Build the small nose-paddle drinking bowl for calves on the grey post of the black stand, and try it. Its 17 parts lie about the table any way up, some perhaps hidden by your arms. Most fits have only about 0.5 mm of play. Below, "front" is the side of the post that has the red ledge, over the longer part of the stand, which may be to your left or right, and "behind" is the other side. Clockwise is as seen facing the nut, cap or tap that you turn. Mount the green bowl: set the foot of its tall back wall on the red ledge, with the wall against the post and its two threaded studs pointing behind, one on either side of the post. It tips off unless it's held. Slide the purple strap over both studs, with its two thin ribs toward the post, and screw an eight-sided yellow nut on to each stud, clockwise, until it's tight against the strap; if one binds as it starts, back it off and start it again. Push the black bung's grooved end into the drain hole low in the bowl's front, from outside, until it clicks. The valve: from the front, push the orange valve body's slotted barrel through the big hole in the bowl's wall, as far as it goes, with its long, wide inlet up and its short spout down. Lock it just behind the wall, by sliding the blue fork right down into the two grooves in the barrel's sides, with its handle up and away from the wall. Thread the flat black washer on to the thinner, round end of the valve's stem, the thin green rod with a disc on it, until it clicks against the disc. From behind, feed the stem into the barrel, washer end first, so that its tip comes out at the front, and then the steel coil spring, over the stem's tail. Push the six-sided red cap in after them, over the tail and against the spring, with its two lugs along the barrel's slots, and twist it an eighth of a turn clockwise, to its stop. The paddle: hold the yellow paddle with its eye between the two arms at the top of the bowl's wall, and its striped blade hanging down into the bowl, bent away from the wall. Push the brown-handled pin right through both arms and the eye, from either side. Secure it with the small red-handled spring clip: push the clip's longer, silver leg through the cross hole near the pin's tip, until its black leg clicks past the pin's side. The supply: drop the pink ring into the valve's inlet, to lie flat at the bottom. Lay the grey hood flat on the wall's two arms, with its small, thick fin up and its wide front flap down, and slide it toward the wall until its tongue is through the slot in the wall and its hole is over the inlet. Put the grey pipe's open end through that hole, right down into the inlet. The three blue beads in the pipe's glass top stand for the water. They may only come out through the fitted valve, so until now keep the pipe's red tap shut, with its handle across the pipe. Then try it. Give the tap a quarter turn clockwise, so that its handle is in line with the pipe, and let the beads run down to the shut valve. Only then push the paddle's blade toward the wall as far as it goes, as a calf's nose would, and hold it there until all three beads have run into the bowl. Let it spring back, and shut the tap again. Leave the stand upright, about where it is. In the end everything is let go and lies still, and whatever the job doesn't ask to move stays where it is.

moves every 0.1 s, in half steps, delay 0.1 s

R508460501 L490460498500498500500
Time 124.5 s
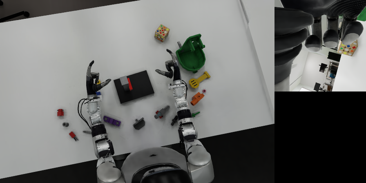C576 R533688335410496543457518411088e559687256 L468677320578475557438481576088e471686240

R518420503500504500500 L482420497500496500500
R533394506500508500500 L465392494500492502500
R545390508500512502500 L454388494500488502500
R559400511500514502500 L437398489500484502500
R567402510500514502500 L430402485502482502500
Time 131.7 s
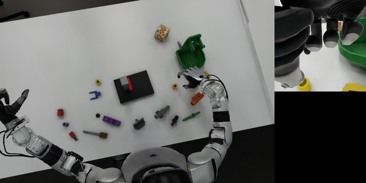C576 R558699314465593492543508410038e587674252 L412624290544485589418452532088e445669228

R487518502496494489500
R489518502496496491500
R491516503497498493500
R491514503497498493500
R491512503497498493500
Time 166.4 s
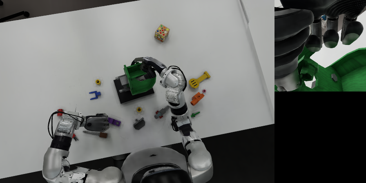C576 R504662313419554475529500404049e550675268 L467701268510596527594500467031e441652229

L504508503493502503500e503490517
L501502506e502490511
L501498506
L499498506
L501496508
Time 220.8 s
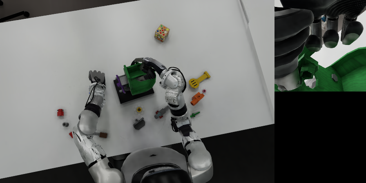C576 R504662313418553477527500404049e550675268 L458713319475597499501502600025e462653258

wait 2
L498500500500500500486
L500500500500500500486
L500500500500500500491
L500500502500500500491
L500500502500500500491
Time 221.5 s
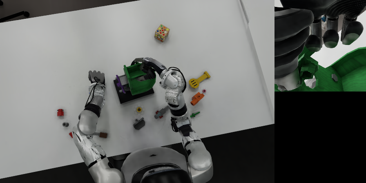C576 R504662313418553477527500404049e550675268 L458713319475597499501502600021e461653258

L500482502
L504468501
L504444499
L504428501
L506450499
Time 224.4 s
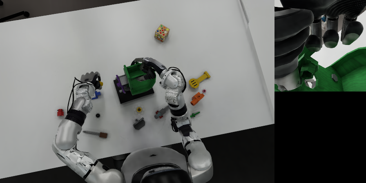C576 R504662313418553477527500404049e550675268 L464695312534594493478515596021e450643249

L532490479492484454490
L532488479492484454490
L530488479492484454490
L529488477492482454490
L530486479494482454490
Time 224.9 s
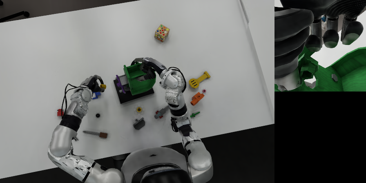C576 R504662313418553477527500404049e550675268 L468692308562579495472528592021e447643244

L530486479494482454490
L530486479494484454490
L530484479494484452490
L532482481494484452490
L532480481496484453490
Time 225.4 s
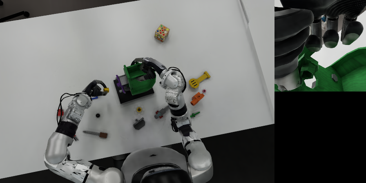C576 R504662313418553477527500404049e550675268 L472689303583556502470541586021e444645239

L530482481496484455490
L530482481496482455490
L531482483496484457490
L531482487495486460490
L526486490497490469490
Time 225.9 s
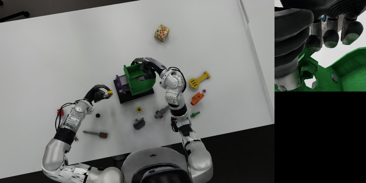C576 R504662313418553477527500404049e550675268 L477686300595529512473553581021e442646234

L523490496497494481490
L520494500500498490490
L522498502499498494490
L524498502
L524498502
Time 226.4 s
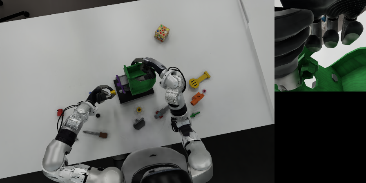C576 R504662313418553477527500404049e550675268 L480685300596521516475555579021e442647234

L518498501
L512498500
L509498497
L509498497
L509498497
L509498497
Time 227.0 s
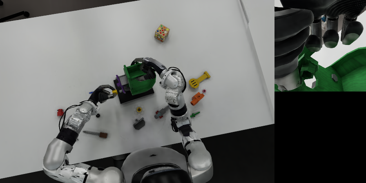C576 R504662313418553477527500404049e550675268 L482685300596521516475556579021e442647235

L506498499
L504500499
hold
hold
hold
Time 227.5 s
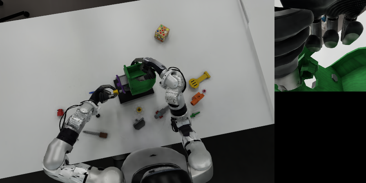C576 R504662313418553477527500404049e550675268 L483684300597519516476556579021e442647235

hold
L502500500506500501490
L502500500512500502490
L504498501518500503490
L502496500521500506490
L502496502521500506490
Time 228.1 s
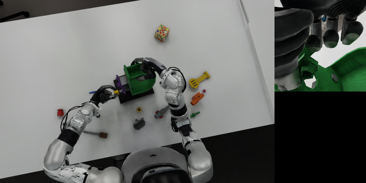C576 R504662313418553477527500404049e550675268 L483685300597518518475552582021e442649234

L502494502521500506490
L502494502517500505490
L506496501511502504490
L506496503506500503490
L506496503
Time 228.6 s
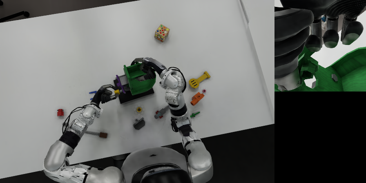C576 R504662313418553477527500404049e550675268 L484684300596519520474542587021e442650233

L506496501
L506496501
L508498501
L508498501
L508498501
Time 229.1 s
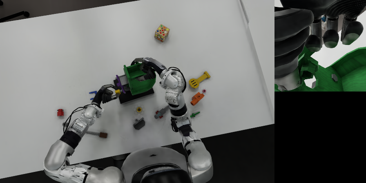C576 R504662313418553477527500404049e550675268 L485684300596519521473541587021e442650233

L510498502
L510496502506502501490
L510496502509502504490
L508496501523502508490
L508498501536502513490
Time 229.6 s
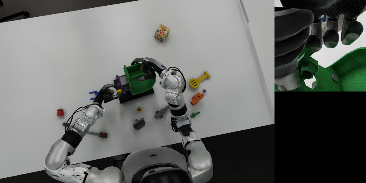C576 R504662313418553477527500404049e550675268 L486684301596519522472539588021e442651234

L506498501544502516490
L504498501546502516490
L502498500546502516490
L502498498546502516490
L502498498545502518490
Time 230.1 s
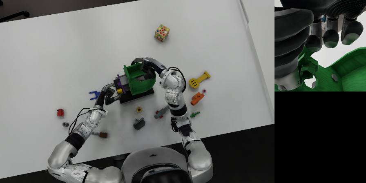C576 R504662313418553477527500404049e550675268 L487684301594521528470508595021e442656233

L502498498545502518490
L500500500545502518490
L500500500546500516490
L500500500545500518490
L500500500545500518490
